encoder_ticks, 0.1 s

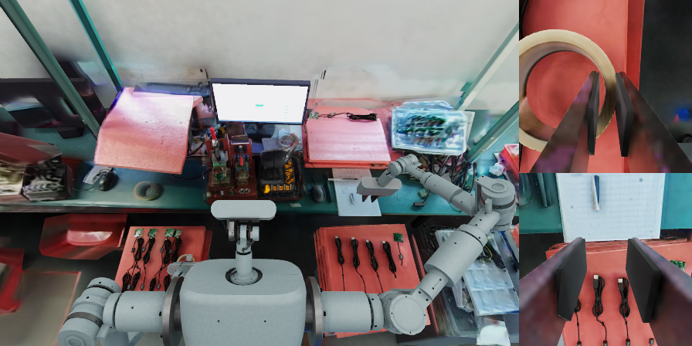R joints 59 43 -39 -77 103 57 27, 534 -534 177, 13 0 -99, -4 -100 0, 33. L joints -108 -85 122 -104 27 57 -39, 329 304 -151, 41 0 -91, -1 -100 -1, 13. Camera -121 -42 1389, 55 0 -84, 0 -100 0
2714,2534,1609,1173,3215,2700,2355,33,824,1080,3437,870,2352,2701,1609,13

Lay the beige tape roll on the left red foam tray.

2715,2533,1607,1171,3209,2697,2360,32,824,1071,3430,906,2367,2664,1593,0
